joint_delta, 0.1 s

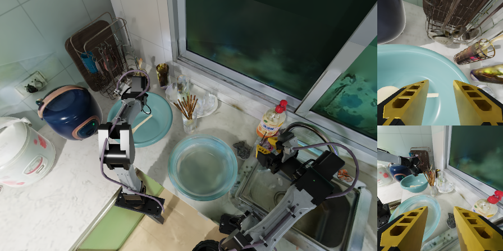R joints -36 59 70 -73 -73 -60, 231 -203 345, 68 69 -26, 71 -70 -1, 45. L joints 12 102 76 -26 -23 -55, 440 391 147, 47 51 -72, 88 -36 33, 42. Camera -118 -31 981, 49 13 -86, 24 -97 -1

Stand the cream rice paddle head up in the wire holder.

R500500500500500500501 L496527531389480260514
